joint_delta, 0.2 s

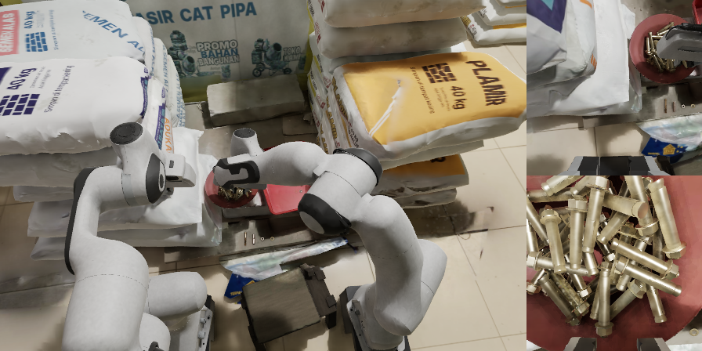R joints 50 37 -7 -106 28 134 72, 428 125 188, -25 14 -96, -9 -99 -12, 24. L joints 7 -50 -6 -158 -5 111 52, 302 322 473, 5 0 -100, -3 -100 0, 17. Camera -152 43 1302, 50 -1 -87, -5 -100 -2

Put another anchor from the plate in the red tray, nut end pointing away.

R495500507512514479496501 L500500500500500500500501
